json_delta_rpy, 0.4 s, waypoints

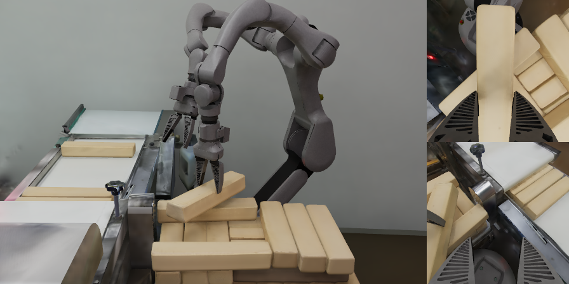R 523 39 255, 41 26 -87, 52 -85 0, 98. L 467 270 163, 0 -1 -100, -53 84 -1, 73. Camera 977 1682 876, -33 -88 -34, -94 35 0

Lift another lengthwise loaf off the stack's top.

{"right": {"position": {"x": 0.2, "y": -0.1, "z": 0.0}, "grip": 0.82}, "left": {"position": {"x": 1.5, "y": -19.7, "z": -2.6}, "rotation": {"roll": 0.5, "pitch": 0.2, "yaw": 13.7}, "grip": 0.57}}
